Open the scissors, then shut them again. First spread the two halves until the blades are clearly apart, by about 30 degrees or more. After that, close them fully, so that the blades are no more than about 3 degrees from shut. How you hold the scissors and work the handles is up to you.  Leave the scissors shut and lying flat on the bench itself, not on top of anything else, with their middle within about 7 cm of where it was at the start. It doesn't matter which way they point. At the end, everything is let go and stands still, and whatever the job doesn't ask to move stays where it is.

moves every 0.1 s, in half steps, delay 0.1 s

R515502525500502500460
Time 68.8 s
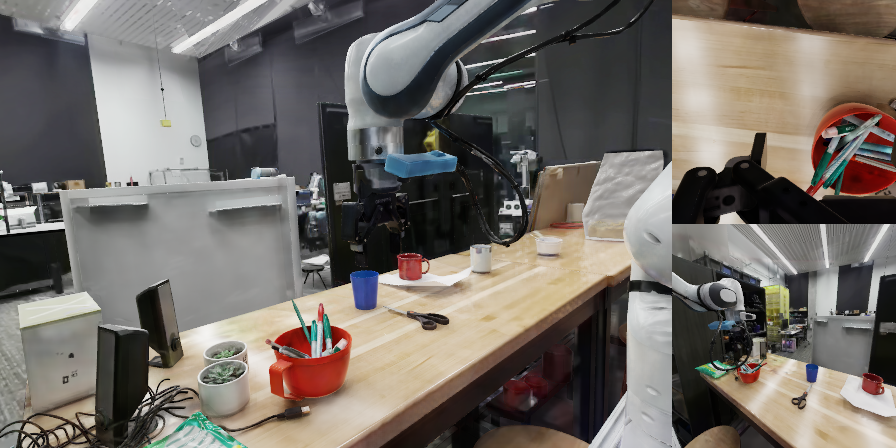C507 R516534398501600506429504430088e610437327

R531506552498502501460
R543508571498502501460
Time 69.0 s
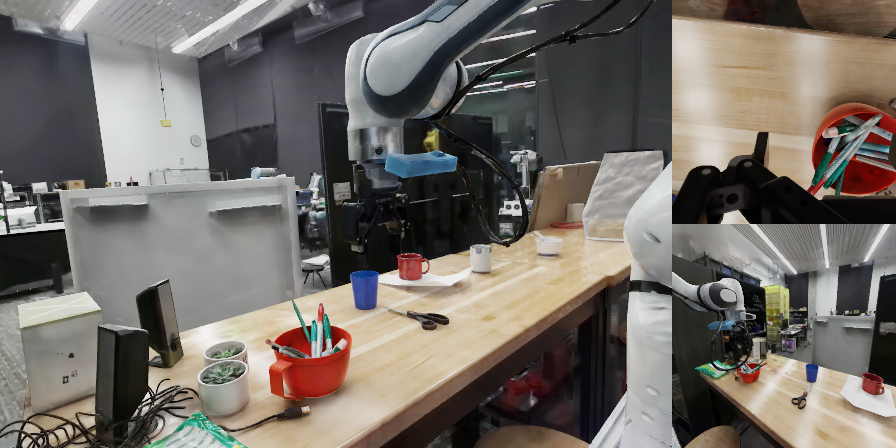C507 R516534399501600505428504430080e610437327

R551512587500502500460
R553514593500500500461
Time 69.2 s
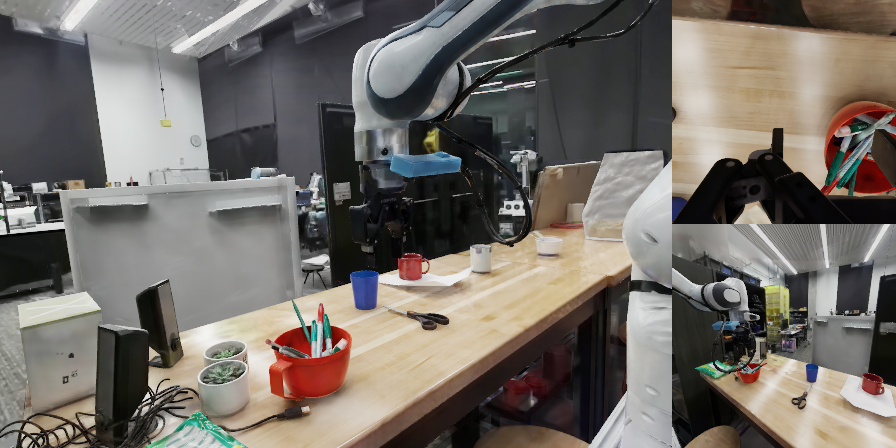C507 R520535404500600504427503432061e609437328

R550514590502500499470
R550514590502500499480
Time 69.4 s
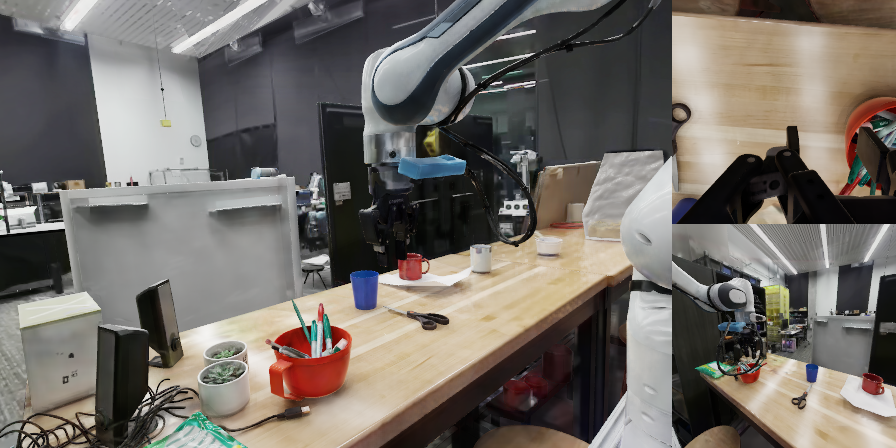C507 R524536410500600503426502433042e608437329

R549514592502500499489
R546512591
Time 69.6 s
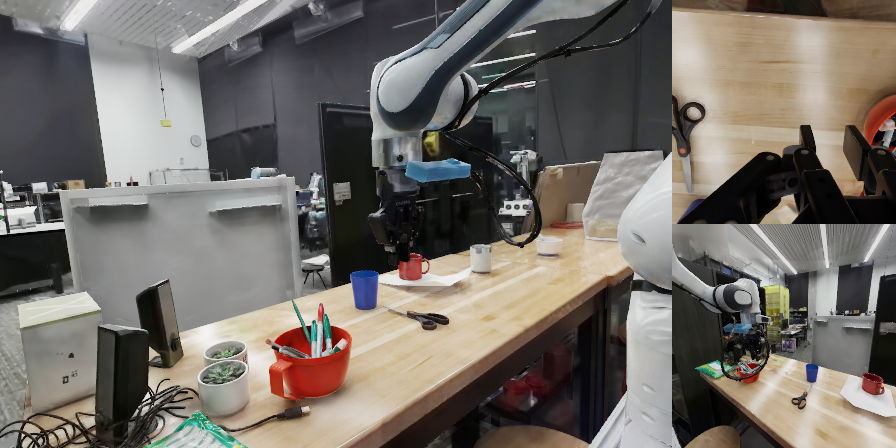C507 R527537416500600503425502433027e607436331

R547514593499498498500
R545516595
